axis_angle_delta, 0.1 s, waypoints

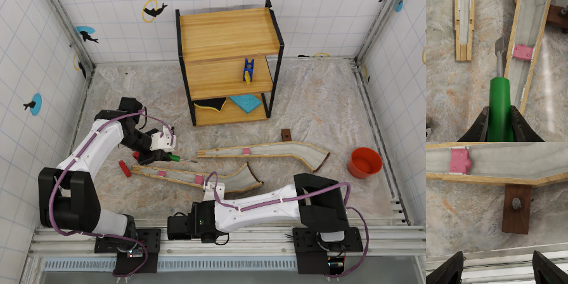R 75 48 78, 49 3 -87, -12 -99 -10, 60. L 235 179 129, 0 -57 -82, -100 0 0, 18. Camera -179 5 951, 49 3 -87, 0 -100 -4

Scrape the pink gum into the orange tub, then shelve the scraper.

right position: 0.2 -0.5 0.7; rotation: -0.66 -0.52 -0.54 2.1; gripper: 6.0
left position: -2.8 -1.0 1.6; rotation: 0.07 -0.66 -0.74 0.9; gripper: 0.4
